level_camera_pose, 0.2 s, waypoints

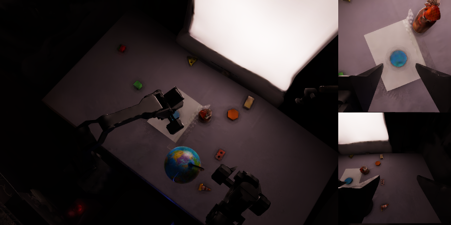R 256 1013 81, 50 64 58, 77 -1 -64, 86. L 7 1232 363, 27 95 17, 52 0 -85, 75. Camera 1297, 0 96 29, 100 0 0
R564753270550564558577499436086 L502808341527595517552500415075

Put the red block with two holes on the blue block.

L501806340527595517552500415075
